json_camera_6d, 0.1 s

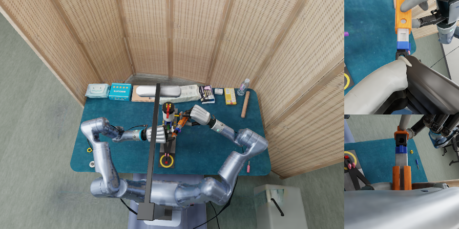R 60 35 1019, -79 39 47, -60 -65 -47, 27, tips -10 102 117, -23 122 145, -29 85 92, -45 83 82, -60 78 70. L 6 113 982, 78 16 60, 61 -1 -79, 14, tips -3 96 109, 16 109 141, 19 65 66, 34 65 59, 50 71 53. Camera 1322, 0 -46 -89
{"right": {"position": [0.060, 0.035, 1.019], "rotation": [-0.116, 0.653, -0.748, -0.601, -0.646, -0.471], "gripper": 0.027, "thumb": [-0.010, 0.102, 0.117], "index": [-0.023, 0.122, 0.145], "middle": [-0.029, 0.085, 0.092], "ring": [-0.045, 0.083, 0.082], "little": [-0.060, 0.078, 0.070]}, "left": {"position": [0.006, 0.113, 0.982], "rotation": [0.120, -0.987, 0.109, 0.613, -0.013, -0.790], "gripper": 0.014, "thumb": [-0.003, 0.096, 0.109], "index": [0.016, 0.109, 0.141], "middle": [0.019, 0.065, 0.066], "ring": [0.034, 0.065, 0.059], "little": [0.050, 0.071, 0.053]}}

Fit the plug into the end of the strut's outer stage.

{"right": {"position": [0.060, 0.035, 1.019], "rotation": [-0.117, 0.653, -0.748, -0.601, -0.646, -0.470], "gripper": 0.000, "thumb": [-0.010, 0.102, 0.118], "index": [-0.023, 0.121, 0.145], "middle": [-0.029, 0.085, 0.092], "ring": [-0.045, 0.083, 0.082], "little": [-0.060, 0.078, 0.070]}, "left": {"position": [0.013, 0.104, 0.987], "rotation": [0.119, -0.989, 0.093, 0.611, -0.001, -0.792], "gripper": 0.000, "thumb": [-0.003, 0.096, 0.109], "index": [0.016, 0.109, 0.140], "middle": [0.019, 0.065, 0.066], "ring": [0.034, 0.065, 0.059], "little": [0.050, 0.071, 0.053]}}
